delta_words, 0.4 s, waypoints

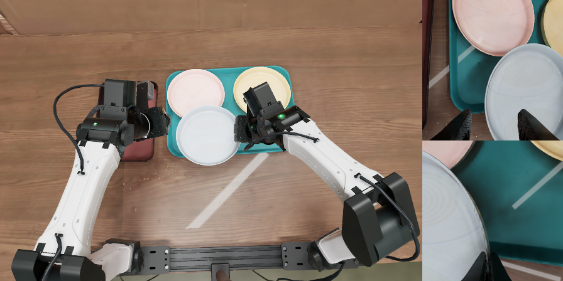R 83 800 302, -33 91 26, 94 34 3, 3. L -124 718 299, 36 82 44, 91 -42 2, 36. Camera 907, 0 94 33, 100 0 0

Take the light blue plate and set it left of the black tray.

R left 4 up 22 away 8 tipaway 3 tipleft 2 close 3 L near 1 tipaway 0 close 1
